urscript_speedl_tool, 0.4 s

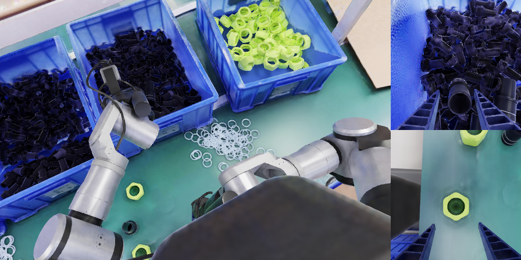R 13 787 33, -34 91 -22, -55 0 84, 63. L -228 751 433, -29 65 71, 92 -1 38, 50. Camera 862, 0 92 38, 100 0 0

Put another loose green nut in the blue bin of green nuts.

speedl(in_tool([-0.002, 0.001, 0.001, 0.00, 0.00, 0.00]), a=5) # right
rq_move(99) # right
speedl(in_tool([0.003, -0.002, -0.001, 0.00, 0.00, 0.00]), a=5) # left
rq_move(129) # left
